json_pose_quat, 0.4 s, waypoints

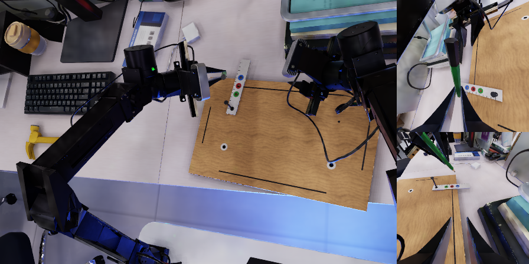R 449 -11 73, 20 84 -50, 97 -23 0, 27. L 443 150 115, 37 -75 -55, -87 -8 -48, 10. Camera 156 -177 830, 18 44 -88, 14 -90 -42
{"right": {"position": [0.449, -0.011, 0.073], "rotation": [0.309, -0.677, -0.540, -0.393], "gripper": 0.027}, "left": {"position": [0.443, 0.150, 0.115], "rotation": [0.115, 0.573, -0.668, 0.461], "gripper": 0.010}}

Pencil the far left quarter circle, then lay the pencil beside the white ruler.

{"right": {"rotation": [0.309, -0.678, -0.539, -0.392], "gripper": 0.028}, "left": {"position": [0.443, 0.159, 0.106], "rotation": [-0.079, 0.380, -0.860, 0.332], "gripper": 0.000}}
